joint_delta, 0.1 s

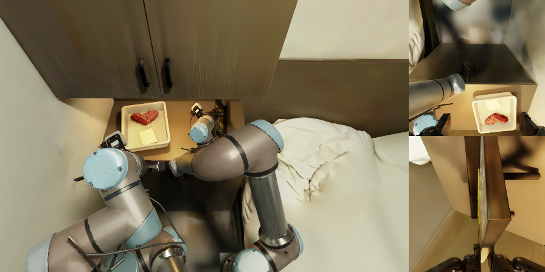R joints -59 -126 -111 16 48 2, 740 -127 126, 83 -29 -49, 6 90 -43, 12. L joints -59 -35 -114 -96 77 27, 263 135 424, 48 2 -88, -2 100 1, 88. Camera -87 -41 1088, 57 -2 -82, -2 -100 2

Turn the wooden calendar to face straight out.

R550508571186328819488
